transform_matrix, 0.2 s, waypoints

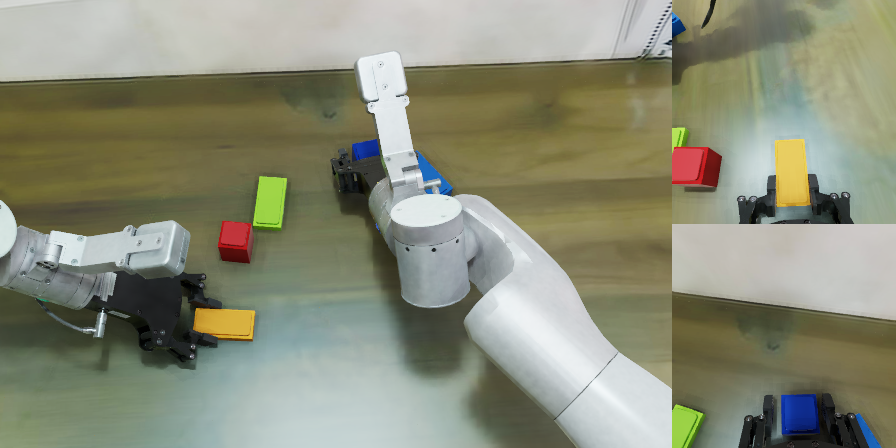R 587 -30 32, 76 12 -63, 16 -99 1, 46. L 411 158 15, -9 -71 -70, -99 13 0, 30. Camera 112 40 843, 44 -3 -90, -7 -100 0
right matrix: 0.624 0.164 0.764 0.587 0.109 -0.987 0.122 -0.030 0.774 0.007 -0.633 0.032; gripper: 0.046
left matrix: -0.092 -0.992 -0.091 0.411 -0.695 0.130 -0.707 0.158 0.713 -0.002 -0.701 0.015; gripper: 0.030

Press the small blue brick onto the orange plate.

right matrix: 0.623 0.164 0.764 0.587 0.104 -0.986 0.128 -0.029 0.775 0.000 -0.632 0.032; gripper: 0.019
left matrix: -0.092 -0.992 -0.091 0.411 -0.695 0.129 -0.707 0.158 0.713 -0.002 -0.701 0.015; gripper: 0.019
